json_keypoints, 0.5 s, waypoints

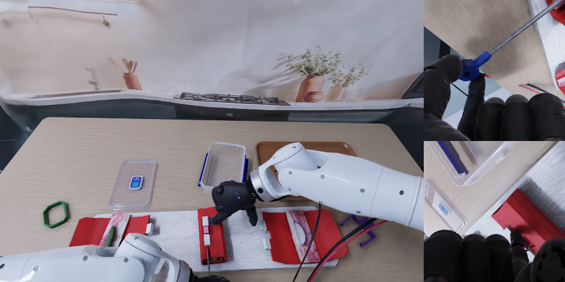R 403 -63 86, 8 -13 -99, -4 -99 13, 92, tips -44 -96 208, -35 -213 200, -10 -146 111, 0 -145 100, 18 -139 91. L 156 -11 61, -35 3 -94, 6 -100 -5, 21, tips 20 134 200, 17 162 192, -2 137 116, 12 137 103, 26 136 94. Camera 84 -9 698, 69 0 -72, -1 -100 0
{"right": {"points": [392.7, -47.7, 204.2, 404.5, -7.9, 78.5, 400.6, -118.5, 92.7], "thumb": [-43.6, -95.6, 207.7], "index": [-35.0, -213.3, 200.1], "middle": [-10.1, -145.5, 111.1], "ring": [0.2, -145.3, 99.9], "little": [17.8, -139.3, 90.8]}, "left": {"points": [197.8, -14.6, 172.8, 156.9, -32.0, 59.4, 154.3, 9.2, 61.6], "thumb": [19.6, 134.1, 199.6], "index": [16.9, 162.4, 191.8], "middle": [-1.8, 136.9, 115.7], "ring": [12.1, 137.2, 102.9], "little": [26.3, 135.7, 93.9]}}

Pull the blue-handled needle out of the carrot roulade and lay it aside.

{"right": {"points": [391.8, -48.6, 201.0, 403.5, -8.6, 74.9, 399.6, -121.5, 90.2], "thumb": [-43.0, -95.9, 207.8], "index": [-34.8, -213.1, 200.1]}, "left": {"points": [192.7, 8.8, 179.2, 151.6, -0.6, 66.3, 149.1, 21.5, 67.5], "thumb": [19.4, 134.1, 199.7], "index": [16.9, 162.5, 191.8]}}
